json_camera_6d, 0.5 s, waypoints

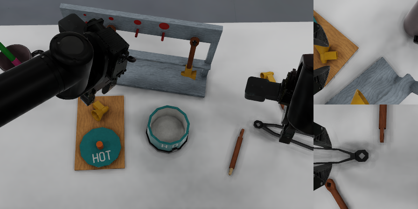R 346 74 900, 12 45 88, 33 -86 39, 32. L -156 -20 881, -22 41 88, 68 -58 44, 39. Camera 865, 3 -41 -91
{"right": {"position": [0.346, 0.074, 0.900], "rotation": [-0.937, -0.243, 0.252, 0.328, -0.860, 0.392], "gripper": 0.032}, "left": {"position": [-0.156, -0.020, 0.881], "rotation": [-0.694, -0.703, 0.153, 0.685, -0.580, 0.441], "gripper": 0.039}}

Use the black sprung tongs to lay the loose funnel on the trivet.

{"right": {"position": [0.344, 0.079, 0.908], "rotation": [-0.940, -0.239, 0.243, 0.321, -0.859, 0.398], "gripper": 0.053}, "left": {"position": [-0.156, -0.021, 0.881], "rotation": [-0.694, -0.704, 0.151, 0.684, -0.581, 0.441], "gripper": 0.038}}
